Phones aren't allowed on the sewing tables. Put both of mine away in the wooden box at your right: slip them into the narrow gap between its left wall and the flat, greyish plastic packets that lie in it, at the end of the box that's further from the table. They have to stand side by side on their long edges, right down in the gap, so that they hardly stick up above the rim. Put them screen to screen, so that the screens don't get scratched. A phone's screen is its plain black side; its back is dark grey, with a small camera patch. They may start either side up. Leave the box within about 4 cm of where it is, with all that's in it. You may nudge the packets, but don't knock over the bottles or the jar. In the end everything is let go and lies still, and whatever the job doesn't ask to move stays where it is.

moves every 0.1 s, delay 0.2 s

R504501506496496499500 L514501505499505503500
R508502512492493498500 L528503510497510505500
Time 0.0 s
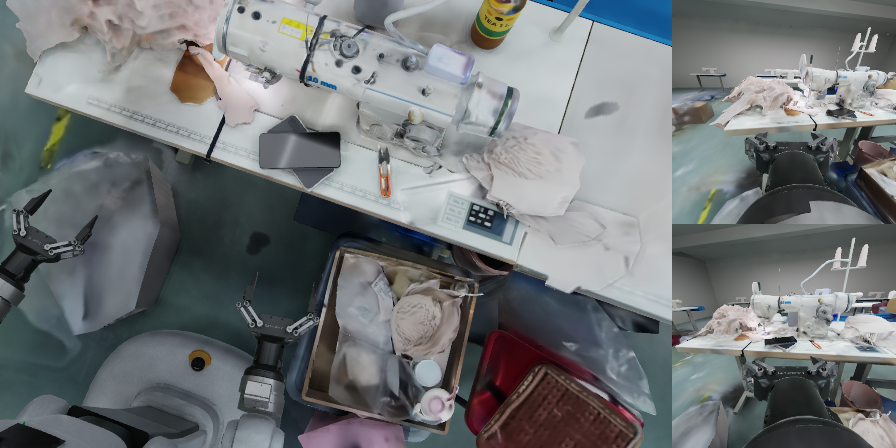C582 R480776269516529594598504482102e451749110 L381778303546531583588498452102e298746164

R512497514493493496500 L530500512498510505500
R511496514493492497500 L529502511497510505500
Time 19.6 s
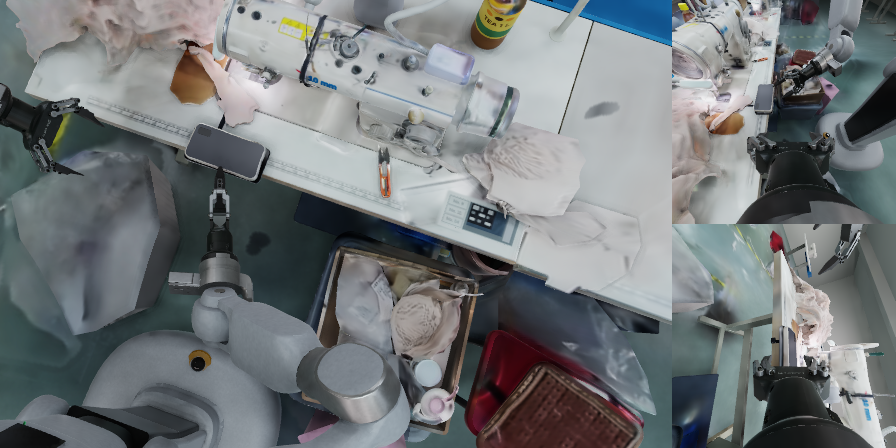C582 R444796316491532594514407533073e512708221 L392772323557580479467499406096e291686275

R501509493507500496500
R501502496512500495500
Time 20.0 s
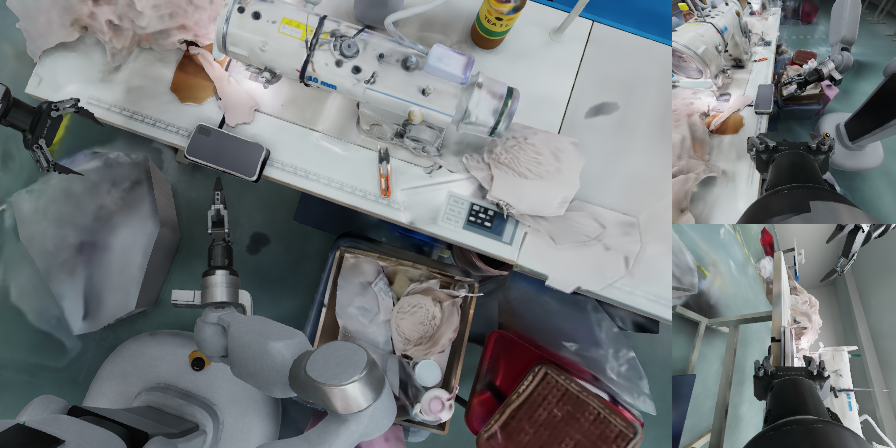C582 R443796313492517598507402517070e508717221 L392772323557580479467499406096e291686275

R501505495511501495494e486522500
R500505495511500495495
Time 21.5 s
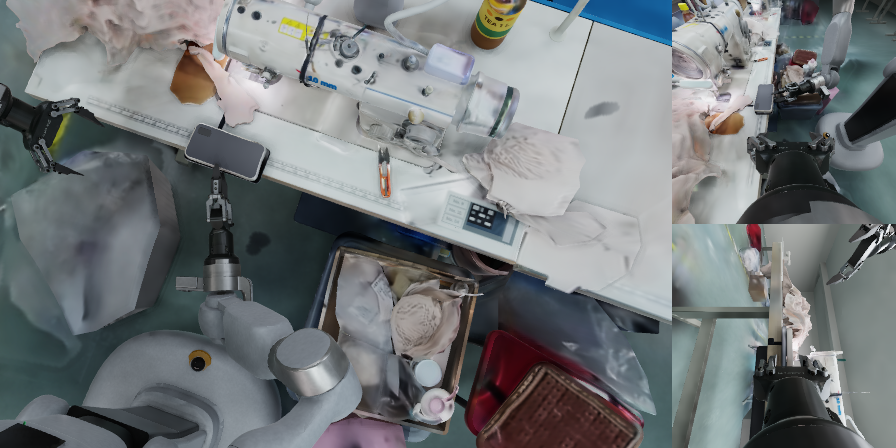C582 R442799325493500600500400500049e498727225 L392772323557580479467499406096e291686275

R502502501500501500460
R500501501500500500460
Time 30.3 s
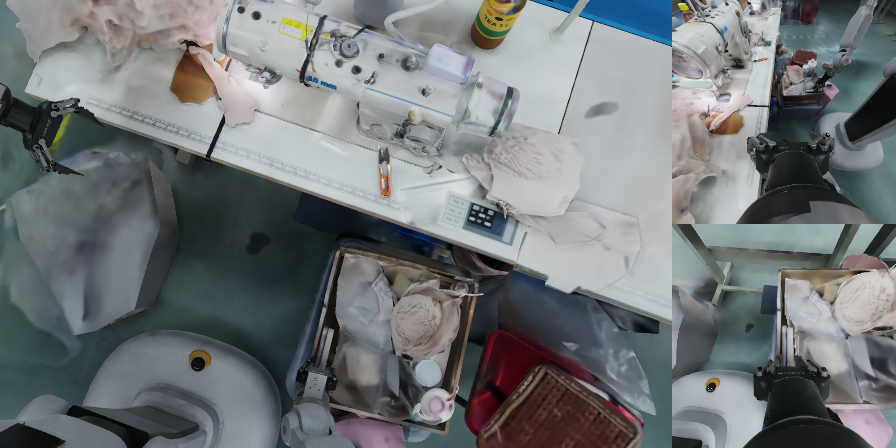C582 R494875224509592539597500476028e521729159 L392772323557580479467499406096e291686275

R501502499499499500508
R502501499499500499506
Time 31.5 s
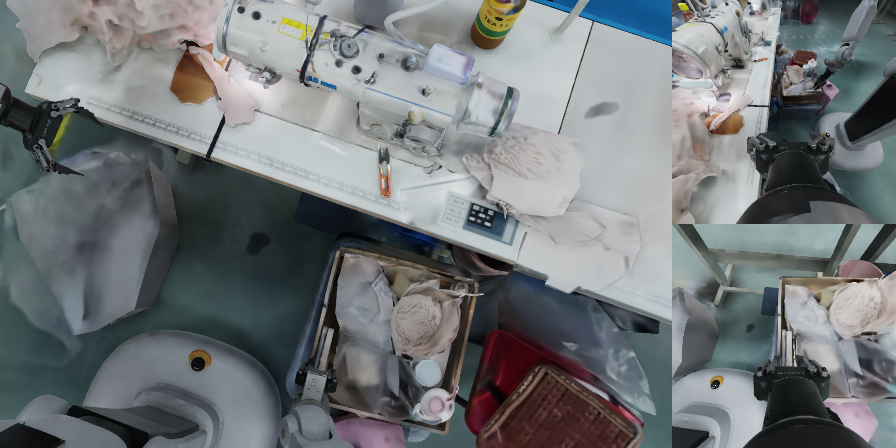C582 R494863223509592538597500477038e525720155 L392772323557580479467499406096e291686275

R500448502500500500514e507467478
R501467502501501500509e503480484
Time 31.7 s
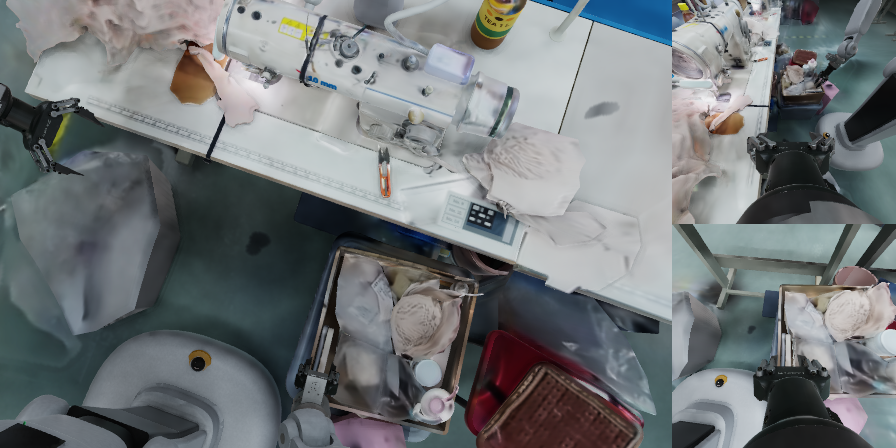C582 R494853223509592537597500478050e527714152 L392772323557580479467499406096e291686275

R499488501
R501500498
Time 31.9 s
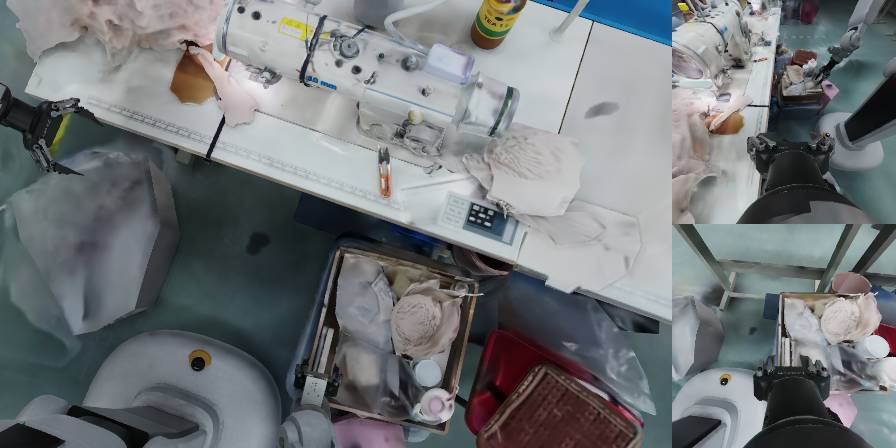C582 R494845224509592538597500477058e528710149 L392772323557580479467499406096e291686275

R502500498
R502500498
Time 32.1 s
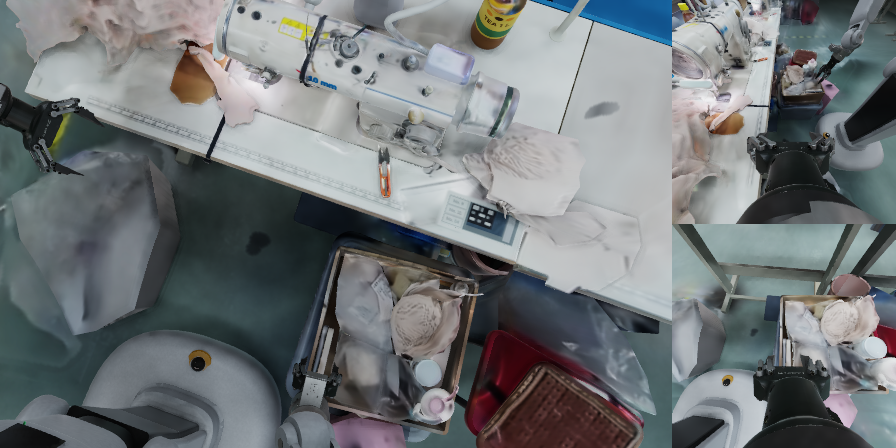C582 R494845224509592538597500477059e528709148 L392772323557580479467499406096e291686275

R503500499
R502500499
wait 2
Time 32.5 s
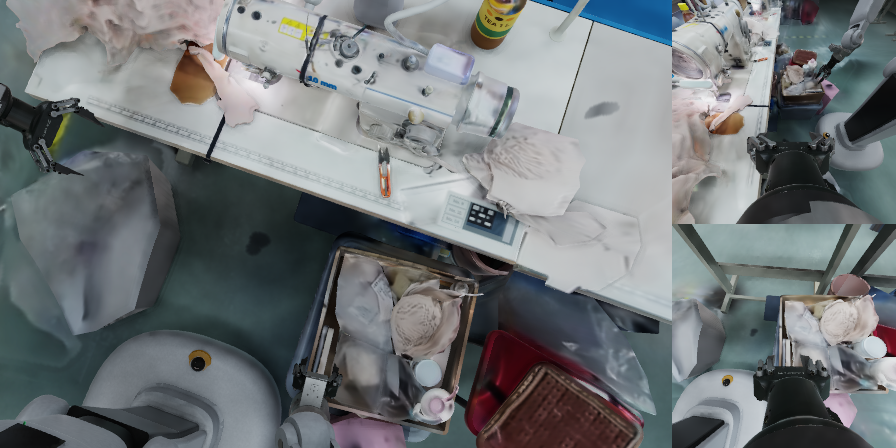C582 R494845224509592538597500477059e528709148 L392772323557580479467499406096e291686275

hold
hold
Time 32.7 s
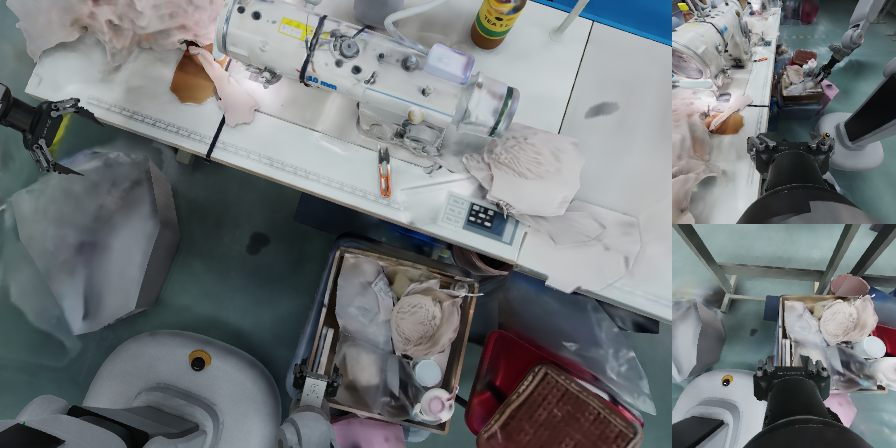C582 R494845224509592538597500477059e528709148 L392772323557580479467499406096e291686275

hold
hold
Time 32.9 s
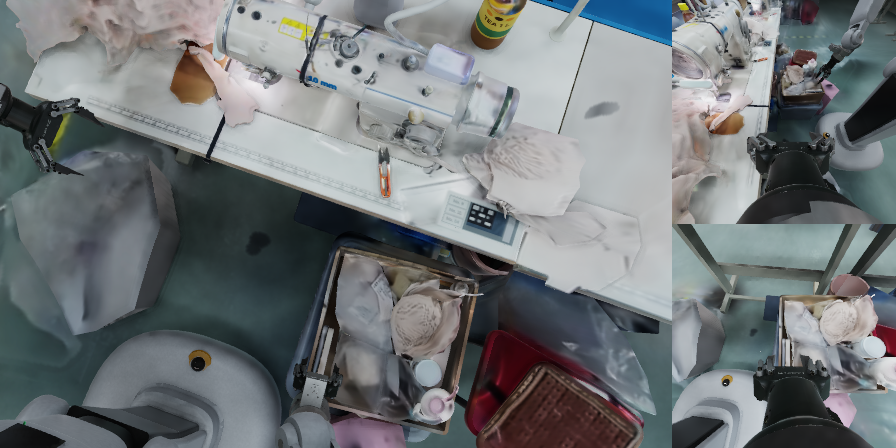C582 R494845224509592538597500477059e528709148 L392772323557580479467499406096e291686275

hold
hold
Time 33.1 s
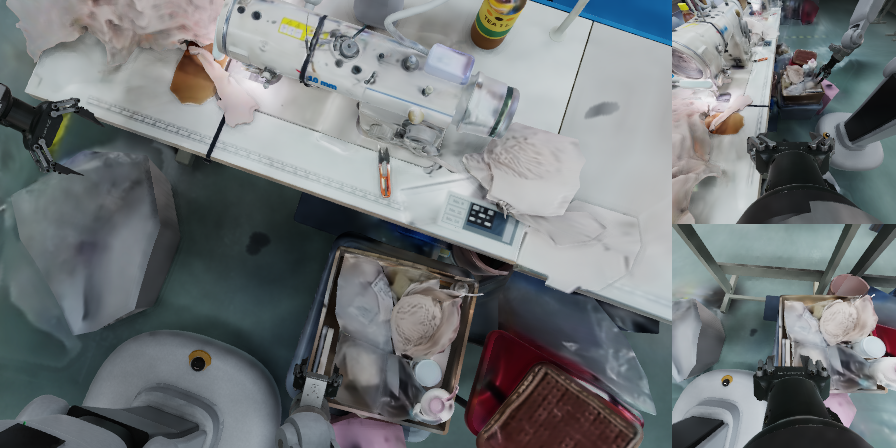C582 R494845224509592538597500477059e528709148 L392772323557580479467499406096e291686275

hold
hold
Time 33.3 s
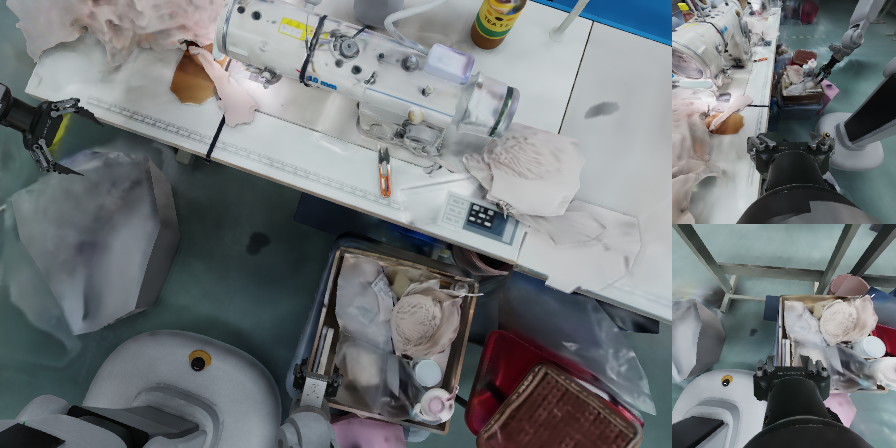C582 R494845224509592538597500477059e528709148 L392772323557580479467499406096e291686275

hold
hold
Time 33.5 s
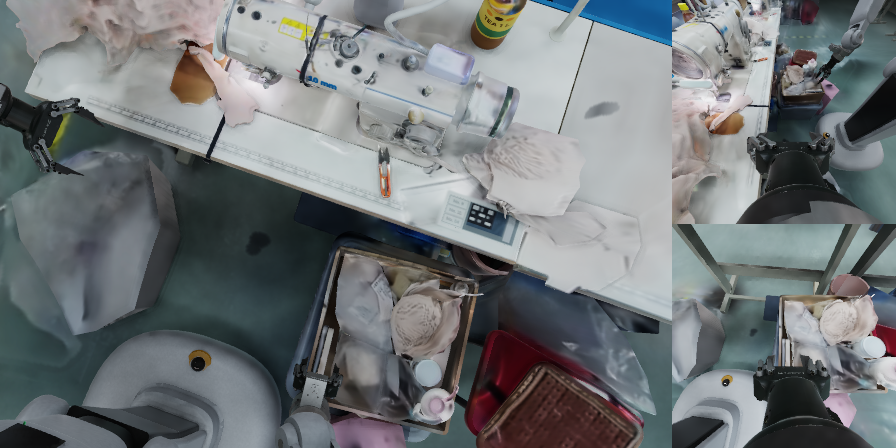C582 R494845224509592538597500477059e528709148 L392772323557580479467499406096e291686275

hold
hold
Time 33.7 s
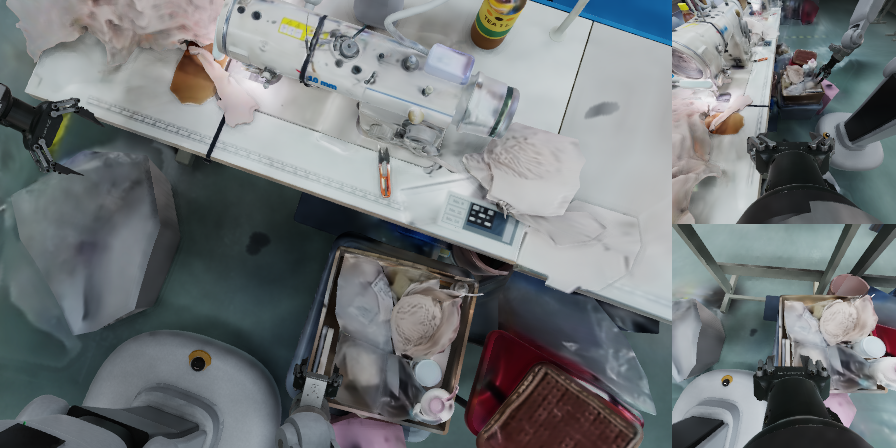C582 R494845224509592538597500477059e528709148 L392772323557580479467499406096e291686275

done
